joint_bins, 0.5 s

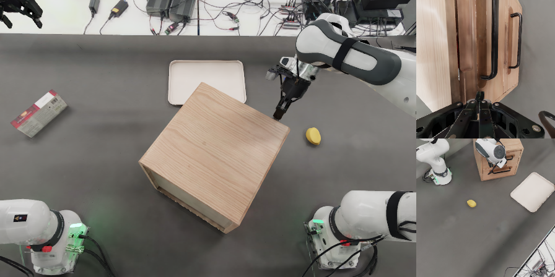R joints -14 -8 33 -128 34 93 -48, 321 258 288, -53 36 -77, 64 -43 -64, 0. Camera -44 515 1044, 39 -4 -92, -4 -100 2

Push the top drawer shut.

127 128 129 128 128 128 128 0
